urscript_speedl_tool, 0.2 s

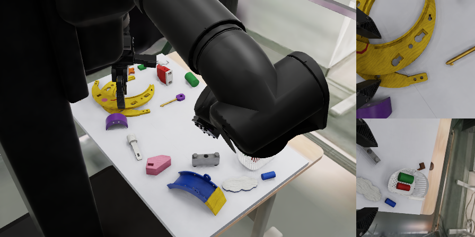R 165 722 706, 34 82 46, 80 1 -60, 108. L -200 875 1038, -4 100 -4, 5 -3 -100, 81. Camera 898, 0 68 73, 100 0 0

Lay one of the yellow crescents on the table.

speedl(in_tool([0.000, 0.000, 0.000, 0.00, 0.00, 0.00]), a=5) # right
rq_move(0) # right
speedl(in_tool([-0.002, 0.000, 0.013, 0.00, 0.00, 0.00]), a=5) # left
rq_move(64) # left
